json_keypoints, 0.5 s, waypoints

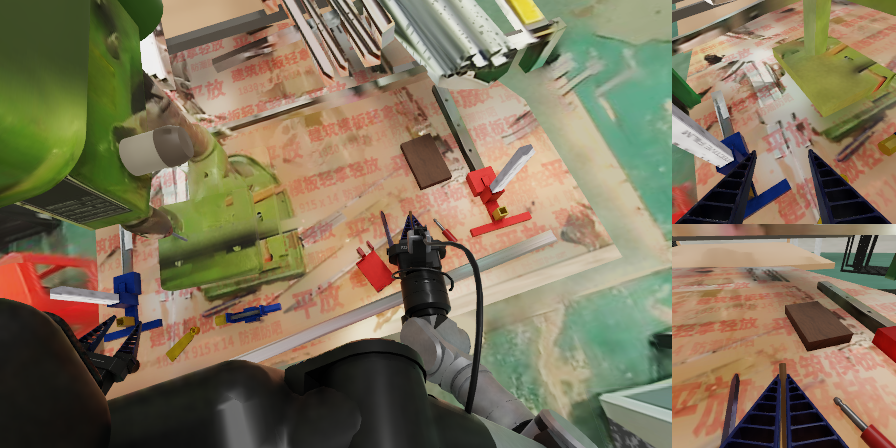R 285 -407 44, 93 -23 -28, -23 -97 2, 7. L 250 228 149, 78 -39 -49, -51 -85 -13, 53. Camera 74 -247 843, 31 1 -95, -31 -94 -11
{"right": {"points": [172.9, -378.8, 77.6, 287.9, -393.4, 43.9, 281.6, -419.6, 44.4]}, "left": {"points": [156.0, 275.2, 207.1, 231.0, 196.9, 143.9, 268.5, 259.4, 153.7]}}

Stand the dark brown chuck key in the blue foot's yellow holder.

{"right": {"points": [169.2, -364.4, 125.8, 281.3, -379.7, 84.5, 275.9, -398.8, 81.8]}, "left": {"points": [155.5, 246.7, 215.4, 214.4, 160.4, 149.8, 255.2, 198.3, 161.2]}}
